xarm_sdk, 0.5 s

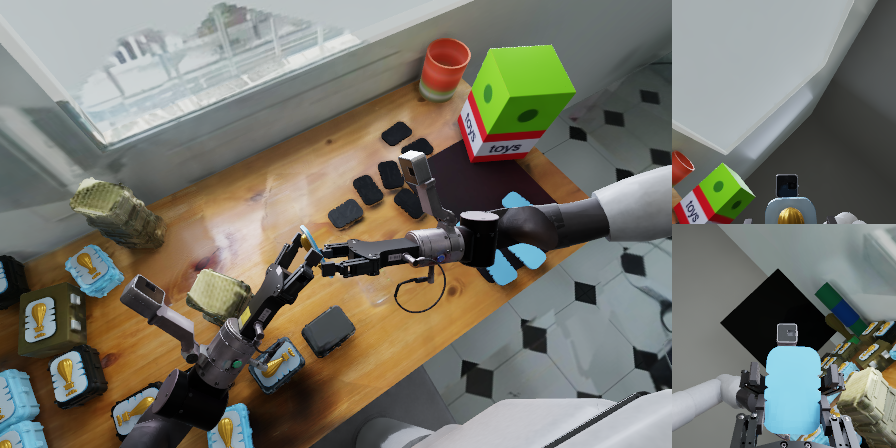R 339 2 283, 26 94 22, 69 -2 -72, 49. L 361 26 302, 36 -86 37, -69 2 73, 70. Camera 181 80 772, 37 -21 -90, -48 -88 1
right.set_servo_cartesian([339.3, 2.1, 283.1, -73.0, -41.2, -26.6])
right.set_gripper_position(594)
left.set_servo_cartesian([361.0, 26.2, 301.5, 63.2, -35.7, 39.0])
left.set_gripper_position(844)

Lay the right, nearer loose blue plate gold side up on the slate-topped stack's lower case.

right.set_servo_cartesian([339.4, 2.1, 282.9, -73.0, -41.2, -26.7])
right.set_gripper_position(340)
left.set_servo_cartesian([363.3, 20.6, 304.1, 63.2, -35.6, 38.8])
left.set_gripper_position(342)
